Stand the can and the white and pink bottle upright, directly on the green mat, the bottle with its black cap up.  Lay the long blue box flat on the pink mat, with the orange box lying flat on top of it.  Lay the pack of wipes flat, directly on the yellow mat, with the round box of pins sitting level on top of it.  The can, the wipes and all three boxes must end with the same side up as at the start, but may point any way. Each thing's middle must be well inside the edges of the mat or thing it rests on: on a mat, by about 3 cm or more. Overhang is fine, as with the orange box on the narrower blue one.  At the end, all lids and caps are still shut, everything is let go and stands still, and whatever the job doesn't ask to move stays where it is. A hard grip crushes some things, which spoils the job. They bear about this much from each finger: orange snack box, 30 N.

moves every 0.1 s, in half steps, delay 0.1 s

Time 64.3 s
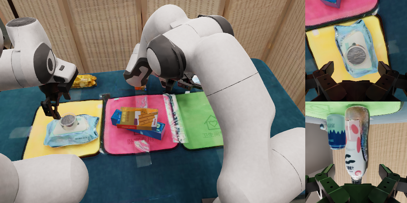C549 R553661420591500459541501591085e519582366 L417657379500600500486500401085e435529282

R498504500
R500504498
R500504500
hold
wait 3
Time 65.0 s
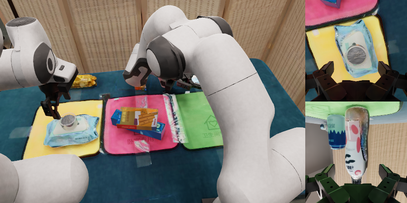C549 R552661420591500459541501591085e519583366 L417656379500600500486500401085e435529282

hold
hold
hold
hold
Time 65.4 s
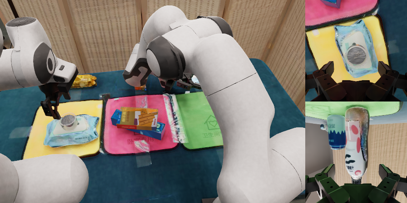C549 R552661420591500459541501591085e519583366 L417656379500600500486500401085e435529282

hold
hold
hold
hold
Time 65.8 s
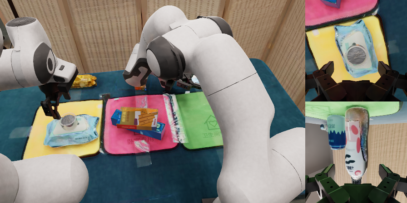C549 R552661420591500459541501591085e519583366 L417656379500600500486500401085e435529282

hold
hold
hold
hold
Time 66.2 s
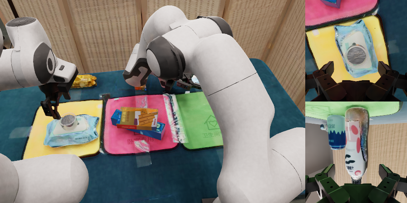C549 R552661420591500459541501591085e519583366 L417656379500600500486500401085e435529282

done
